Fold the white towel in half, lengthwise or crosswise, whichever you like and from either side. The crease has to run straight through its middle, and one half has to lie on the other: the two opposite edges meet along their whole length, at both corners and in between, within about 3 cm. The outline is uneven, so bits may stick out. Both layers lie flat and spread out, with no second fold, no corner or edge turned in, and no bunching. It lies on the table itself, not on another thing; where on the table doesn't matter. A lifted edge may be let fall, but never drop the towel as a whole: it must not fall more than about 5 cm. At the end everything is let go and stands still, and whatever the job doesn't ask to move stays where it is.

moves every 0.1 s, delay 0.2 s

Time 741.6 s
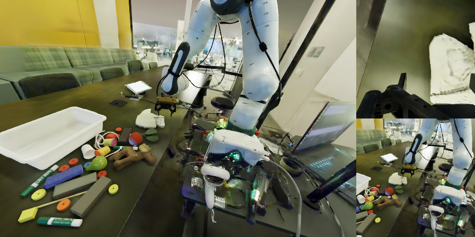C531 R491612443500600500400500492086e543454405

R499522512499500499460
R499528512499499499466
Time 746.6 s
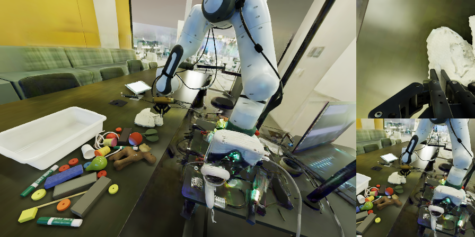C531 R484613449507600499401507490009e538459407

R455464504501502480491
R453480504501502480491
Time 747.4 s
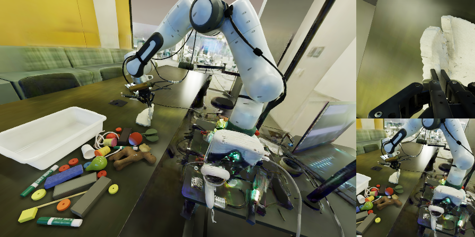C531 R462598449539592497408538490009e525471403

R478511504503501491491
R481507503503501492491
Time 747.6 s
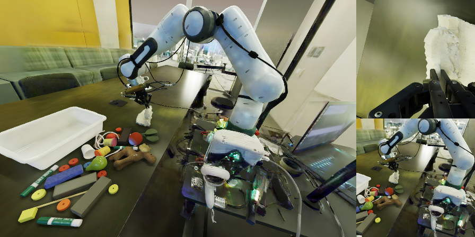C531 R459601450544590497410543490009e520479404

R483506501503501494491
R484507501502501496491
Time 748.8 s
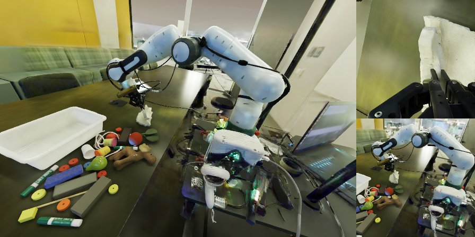C531 R451605451553585497416553490009e513499405

R500503498
R499501497
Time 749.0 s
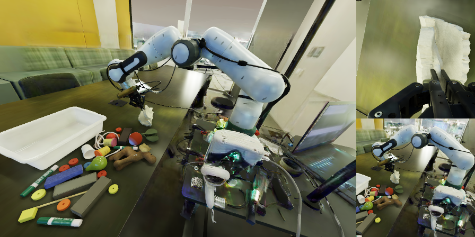C531 R451606452554584498416553491009e513501405

R498498497
R498496497
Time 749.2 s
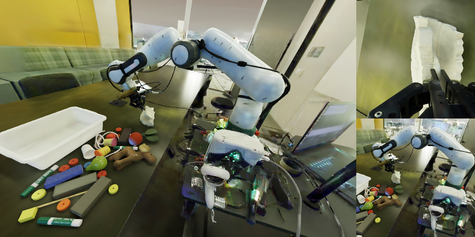C531 R451607452554584498416554491009e512501405

R498496498
R499496499
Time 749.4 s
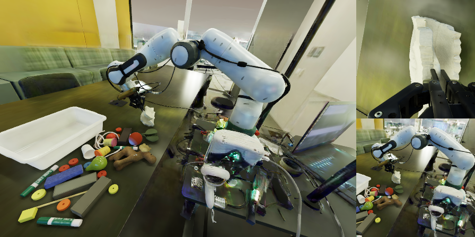C531 R451608451555584499416554491009e512502405

R500496499
R500497499
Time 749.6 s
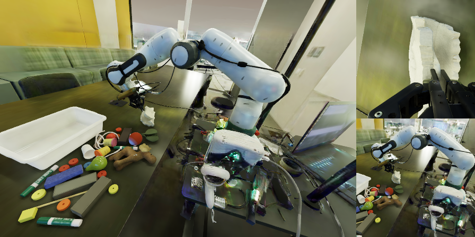C531 R451608451554584499416554492009e512502404

R501497499
R501497499
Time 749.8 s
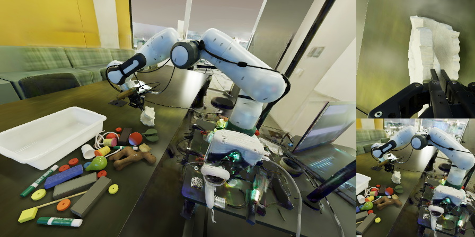C531 R450607451554584500416554492009e512502404

R501497498
R501498498
R501498498
R501498498
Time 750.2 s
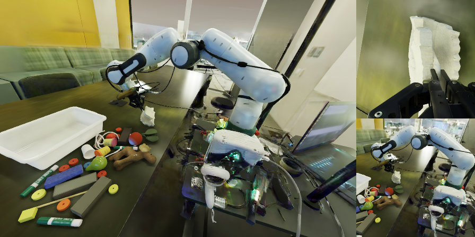C531 R450607451554584500416554492009e512502404

R501498499
R501498499
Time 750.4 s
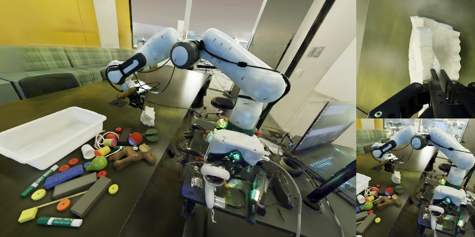C531 R450607451554584499416554492009e512502404

hold
hold
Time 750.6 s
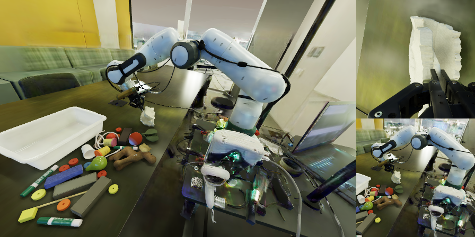C531 R450607451554584499416554492009e512502404

hold
hold
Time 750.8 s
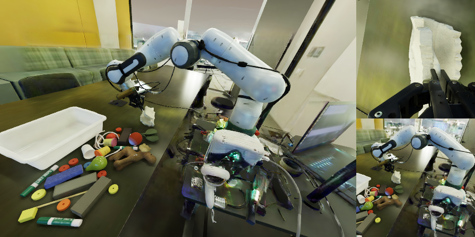C531 R450607451554584499416554492009e512501404

hold
R501501500499500500514
R501501499499500500513
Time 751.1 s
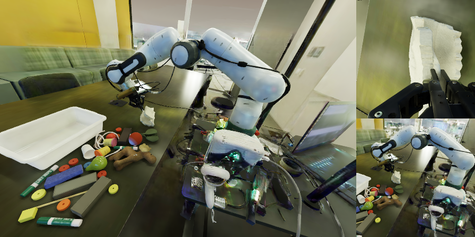C531 R450607451554584499416554492009e512501404

R501501499499500500512
hold
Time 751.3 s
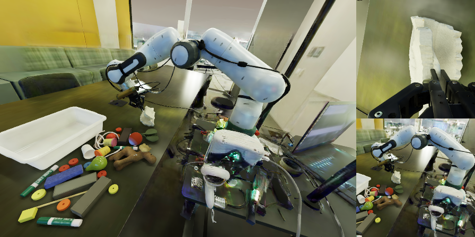C531 R450607451554584499416554492013e512501404

hold
hold
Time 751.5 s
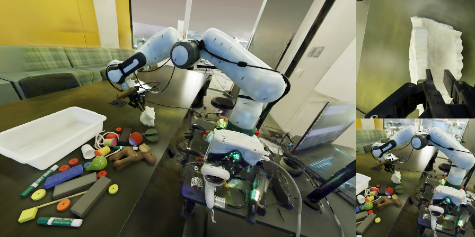C531 R451607451554584498416554492022e512501404

hold
hold
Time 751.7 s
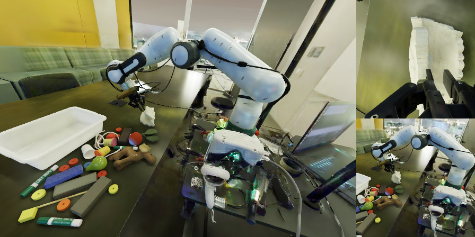C531 R451607451554584498416554492021e512501404

hold
hold
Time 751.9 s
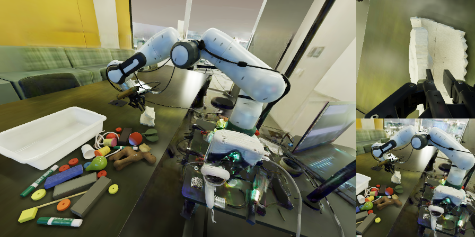C531 R451607451554584498416554492021e512501404

hold
R492495501500499503500
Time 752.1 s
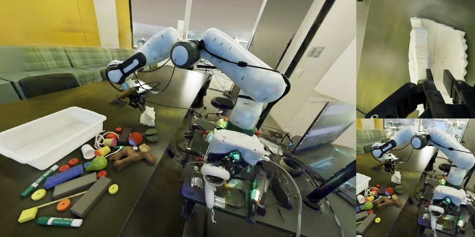C531 R451607451554584498416554492021e512501404

R483490501500499506500
R477477501501500513500
R474466502501500519500
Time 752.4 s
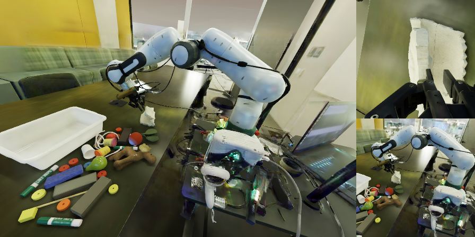C531 R450606450554584498416554492021e512501404

R483452501501500522540
R494441499500500523540
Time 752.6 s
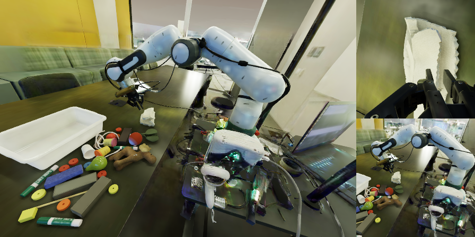C531 R444603451546589499411546492021e514496404

R506443497500500519540
R514448495499500515540
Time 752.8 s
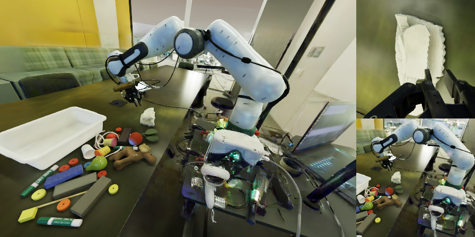C531 R441597452538593499408538492029e516489404

R514468494500500509540
R511486494500499506534
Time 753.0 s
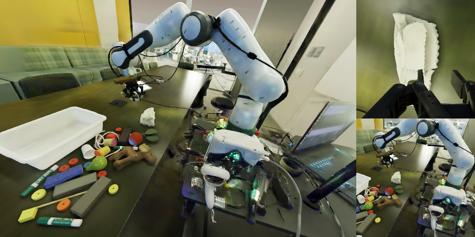C531 R441588453529596499405529492048e521478403

R505499496500499503525
R501505498500499503515
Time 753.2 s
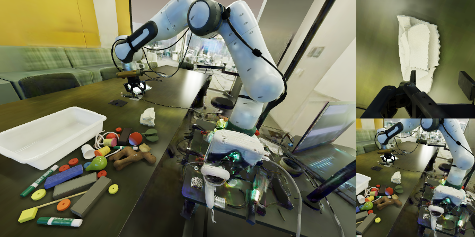C531 R443582452525597499403525492066e525471402

R498505502501500502506
R496502504
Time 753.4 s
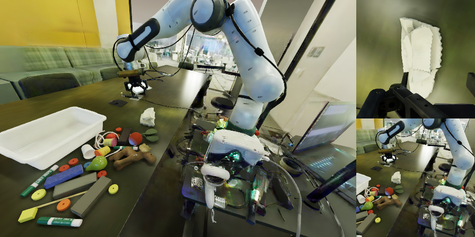C531 R445581450525597499403524492083e526468401

R496500504
R497499503
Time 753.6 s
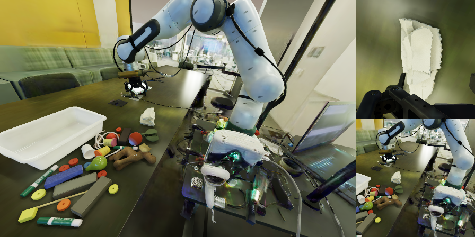C531 R445582450524597499403524492086e526468401

R498499502
R499499501
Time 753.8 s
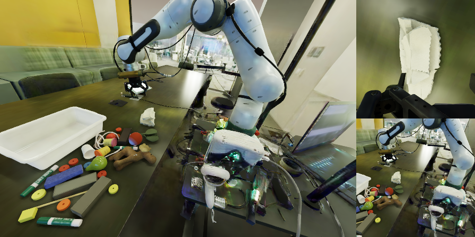C531 R444582451523597499403523492086e526468401

hold
hold
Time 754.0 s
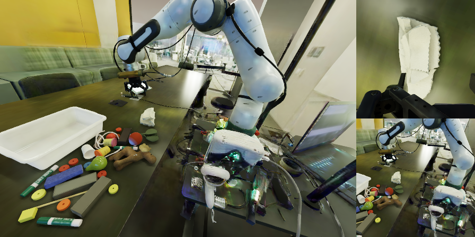C531 R444582451523597499403522492086e526468401

hold
hold
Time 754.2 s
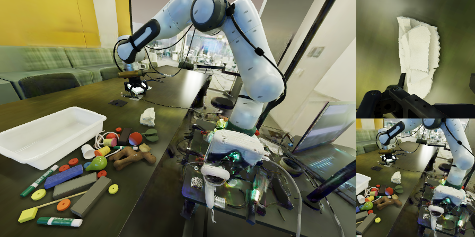C531 R444582451523597499403522492086e526468401

hold
hold
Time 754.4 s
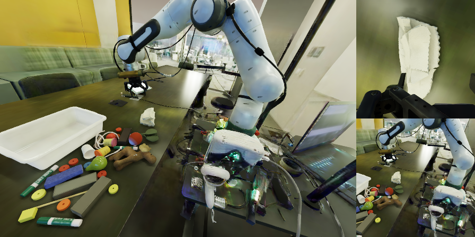C531 R444582451523597499403522492086e526468401

hold
hold
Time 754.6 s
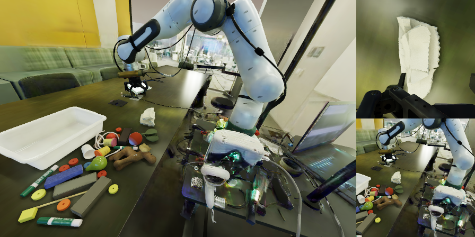C531 R444582451523597499403522492086e526468401

hold
hold
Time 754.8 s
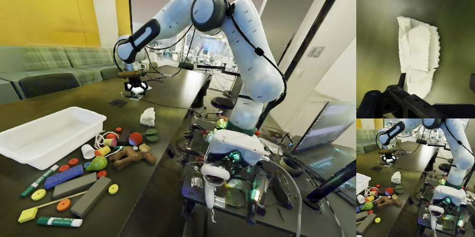C531 R444582451523597499403522492086e526468401

hold
hold
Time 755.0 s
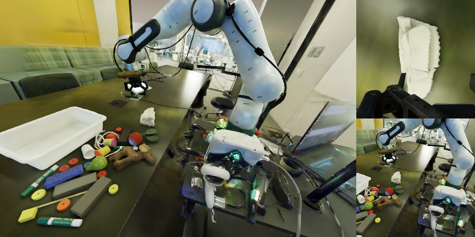C531 R444582451523597499403522492086e526468401

done
